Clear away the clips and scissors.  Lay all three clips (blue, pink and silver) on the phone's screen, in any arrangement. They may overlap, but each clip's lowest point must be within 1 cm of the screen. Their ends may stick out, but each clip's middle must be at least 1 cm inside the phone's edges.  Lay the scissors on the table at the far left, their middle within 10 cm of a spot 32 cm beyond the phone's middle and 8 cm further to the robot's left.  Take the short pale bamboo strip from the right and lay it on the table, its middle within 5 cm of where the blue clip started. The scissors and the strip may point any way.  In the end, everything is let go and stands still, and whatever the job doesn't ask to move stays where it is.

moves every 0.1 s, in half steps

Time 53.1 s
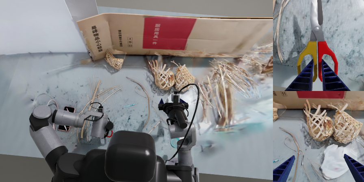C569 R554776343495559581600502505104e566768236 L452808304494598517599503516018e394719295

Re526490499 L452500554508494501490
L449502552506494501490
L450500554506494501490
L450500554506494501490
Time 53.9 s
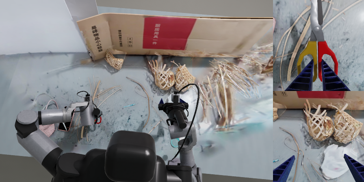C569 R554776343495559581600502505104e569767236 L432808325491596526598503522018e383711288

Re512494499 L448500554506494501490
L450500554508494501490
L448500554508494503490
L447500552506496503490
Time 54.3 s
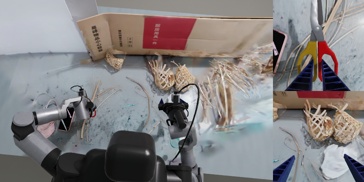C569 R554776343495559581600502506104e571767236 L422808335489595530597503525018e381709286

L447500552506496501490
L448500554506494501490
R492502485489506507495 L445500552506494501490
R483502470477514513495 L448498554508494501490
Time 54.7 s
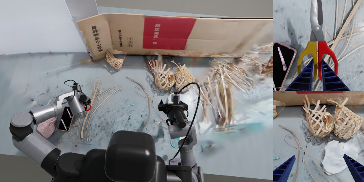C569 R553778340495564577600505502101e570766239 L413808346488593534596503527018e380708285

R476494468475516515480 L445500552508494503490
R474496467473518515482e501488560 L447500552506494503490
R474502463473520515469e509482559 L447502552506494501490
R476502464473518511478 L450502554508494501490
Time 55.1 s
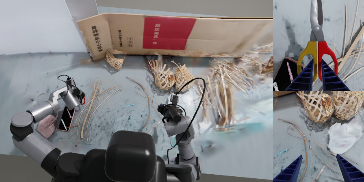C569 R547779332497578563597516485067e572763250 L402808356485591538595502531018e381709285

R474508463471520511467 L447504552508494501490
R484512464470522505478 L449506552506496501490
R479518460470522505475e563412559 L447506552506496501490
R480520462472522505485e536428552 L447508552508494501490
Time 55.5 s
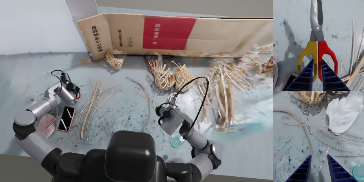C569 R542782323500590544592518464031e588746262 L392809367484589542594501533018e383711287

R480526464472522503492 L447514552508494501490
R478530464472524503500 L449520550506494501490
R478540462474524503500 L453528545506494501490
R480548464474524503500 L454536541506494501490
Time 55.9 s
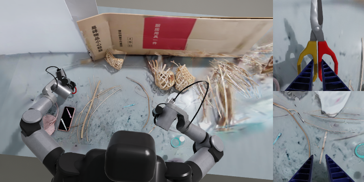C569 R538790315503597525583511445027e588741269 L384814377482587546593500536018e387717290

R480558466476520501500e487500513 L468544524
R483560472480518500500e489502511 L481544510
R490558479486514500500 L492538503
R490556483488510499500 L496532500
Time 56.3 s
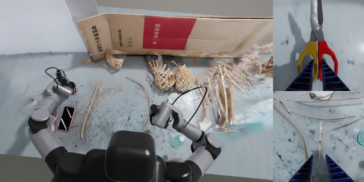C569 R535801310505599512575504434027e586742271 L381822379481587546593500537018e392724293

R493548487492508499500 L496526500
R495538492494506501500e507484509 L498526498
R496530496e514472515 L499526494
R504524502 L499526492
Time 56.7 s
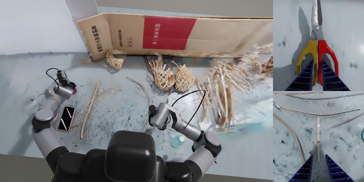C569 R534809308505600508573502432027e586741271 L381825380481586547593500537018e395727293

R500524498500500498500 L499518492498500500515
R500524498498502498500 L499510492498500500515
R496522496e501488510 L497504494500500500512
R498518498e505482511 L500500496
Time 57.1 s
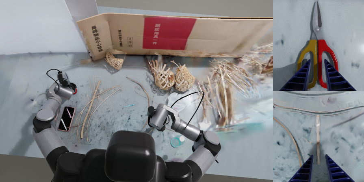C569 R534814307505600506572500431027e586741272 L381827379482586547593500537031e395727293

R502514504 L499472492496502500500
R500512502 L505444487492504499500
R498508502 L505448493
R498508500 L514452484494506499494
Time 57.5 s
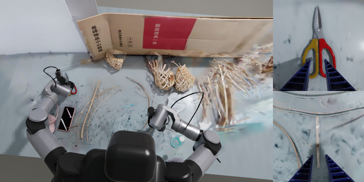C569 R534816308506600507572500431027e587740272 L381818377483588544594501535030e390721292

R498508500e501488508 L515446470486508500494
R498508500e501488510 L515436474486508500500
R502504504 L514454484490506499500
R500504504 L512464483490508497500
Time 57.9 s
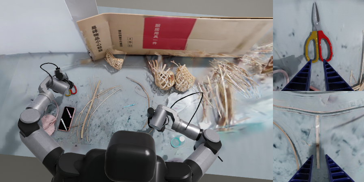C569 R534818307506600506572500431027e587739273 L383809372485592537595503531026e386714290

R500504504 L512468477490508497500
R500504502 L508468481492506499500
L510478485492506499500
R498504500 L507480489494504499500
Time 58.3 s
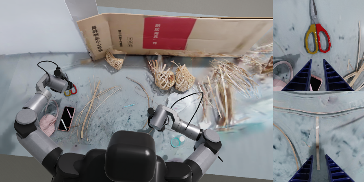C569 R534818307506600507572500431027e587739273 L385803368488594531597504526026e384710289

L505484491
Re501492508 L503486494496502500500
Re501490508 L505490491
R502500504 L504490496498502498500
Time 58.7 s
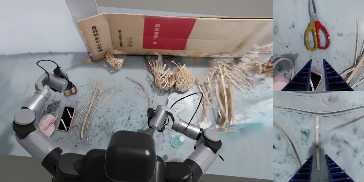C569 R534819307506600506572500431027e587738273 L387800366489595528597504524026e384708289

L501490494496502498500
L499488494
R500500504 L500492496498502500500
L502496498
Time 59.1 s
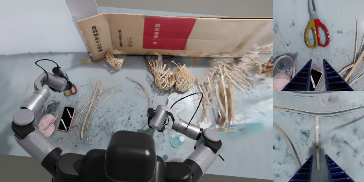C569 R534819307506600506572500431027e587738274 L387799365489596527597504523026e384707289

hold
hold
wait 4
L514506502500506500500e504504504
L553520506496522500500e516516516
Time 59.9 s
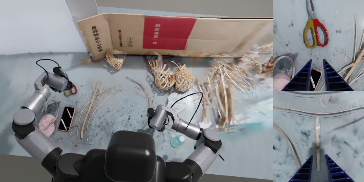C569 R534819308506600507572500431027e587738274 L389799365490596526598505518026e385708290

L608538508492544501500e536532530
L658550509492562499500e553546540
L693554501492576497500e567554545
L720554486492586497500e583560543
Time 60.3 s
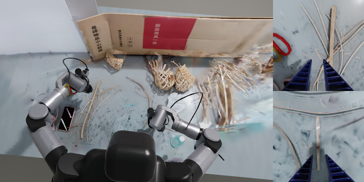C569 R534819308506600507572500431027e587738274 L423810366503598522595504470026e397717298

L732548470494592497500e595562540
L735538456495592494500e600558531
L723526445499586492500e601552521
L700514438501578492500e592544510
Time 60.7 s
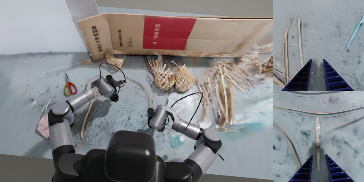C569 R534819308506600507572500431027e587738274 L470817356518598513556500417026e416729303

L668506437503566494500e581536503
L627502448503550494500e562526499
L575498468502530496500e536514498
L527498489500510498500e514504500
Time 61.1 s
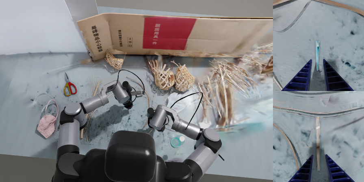C569 R534819308506600507572500431027e587738274 L493818347525597507528500404026e428734304

hold
hold
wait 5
R498518500 L500520500
R498534502 L500538500500504500500
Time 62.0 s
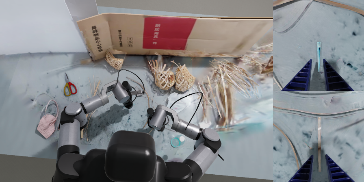C569 R533821308506600507573501431027e586739274 L493820348525596507528500404026e429734304

R500542496 L500548496
R502540496 L500546496
R502530496 L500536496
R504522496 L500526496
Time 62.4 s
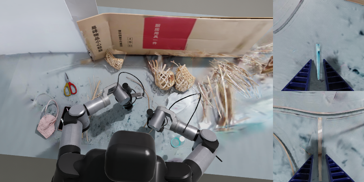C569 R533827309506600507572501431027e585741273 L493827347525597507527500404026e431738302

R502512496498502500493 L502514498500500500493
R502508496498502500493 L502508496500500500493
R500504496498500500476 L502504498500500500477
R500504496498500500479 L502504498500500500480
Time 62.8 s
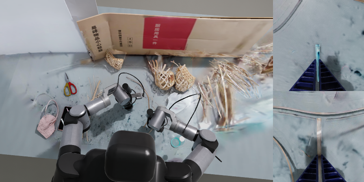C569 R533829308506600507572500431007e584742273 L493829347525597507527500404006e432738302

R500502496500500500492 L502502498500500500493
R502502496500500500494 L502502496
R502502496500502500494 L502502496
R502502496498502500494 L502502496
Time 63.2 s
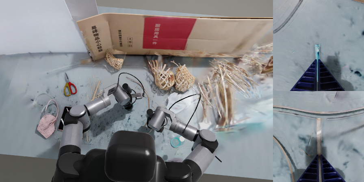C569 R533829308506600507572501431006e584742273 L493829348525597507527500404005e432738302

R502500496
hold
R502486498 L500486496
R502470498 L500470496
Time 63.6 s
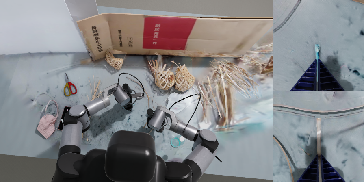C569 R533827308506600506572500431006e585741273 L493827347525597507527500404005e431738302

R502444502 L500444502
R500428502 L504424504
R500452504 L506448503
R500484502 L506482501
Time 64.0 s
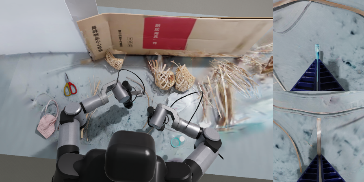C569 R533817308505600506572500431006e587737274 L493817347525597507527500404005e428733304

hold
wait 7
L483484496498492502496
L467470494496484502496
L449476492498478502496
